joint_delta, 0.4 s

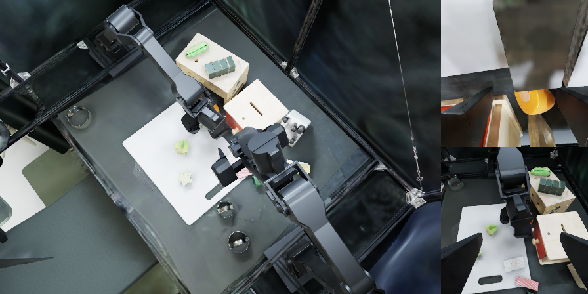R joints -1 69 74 -45 0 -1, 42 -127 302, 9 77 -64, 99 -11 1, 86. L joints 2 125 88 -45 -22 109, 119 48 16, 39 -8 -92, 17 98 -1, 65. Camera -137 -273 1061, 18 20 -96, 76 -65 0

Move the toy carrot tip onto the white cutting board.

L503516531481511508501
